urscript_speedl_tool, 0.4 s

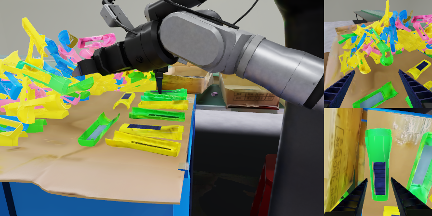R -6 244 935, 9 100 5, 0 5 -100, 56. L -164 104 598, -78 29 55, 58 0 81, 103. Camera 261, 0 32 95, 100 0 0

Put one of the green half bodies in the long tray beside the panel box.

speedl(in_tool([-0.002, 0.002, -0.003, 0.00, 0.00, 0.00]), a=5) # right
rq_move(193) # right
speedl(in_tool([0.000, 0.000, 0.000, 0.00, 0.00, 0.00]), a=5) # left
rq_move(0) # left
